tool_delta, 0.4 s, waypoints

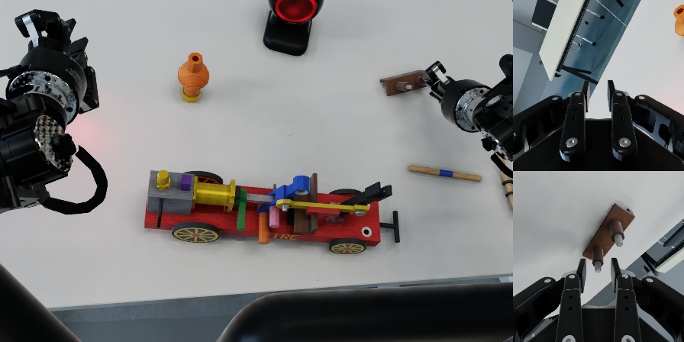R 453 830 582, -4 70 72, -71 -52 47, 32. L -129 638 470, 3 47 88, 50 76 -42, 24. Camera 883, 15 89 42, 99 -16 0

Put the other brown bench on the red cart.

R502499500500500500502 L491499502501499499499
